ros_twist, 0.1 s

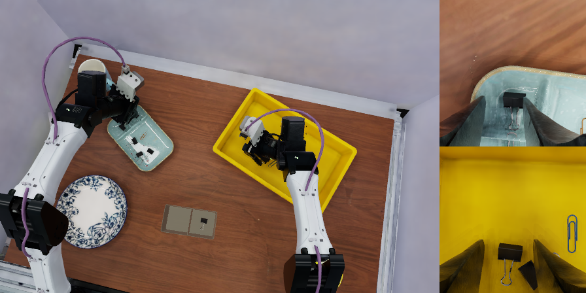R 547 -98 24, 22 72 -66, 95 -30 -1, 40. L 581 294 37, 53 -27 -81, -46 -89 -1, 31. Camera 347 -47 882, 20 5 -98, 21 -98 0

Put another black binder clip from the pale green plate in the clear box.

right_twist: {linear: {x: 0.000, y: 0.000, z: 0.000}, angular: {x: 0.00, y: 0.00, z: 0.00}}
right_gripper: {position: 0.000}
left_twist: {linear: {x: -0.021, y: -0.014, z: 0.057}, angular: {x: -0.05, y: 0.16, z: -0.07}}
left_gripper: {position: 0.030}
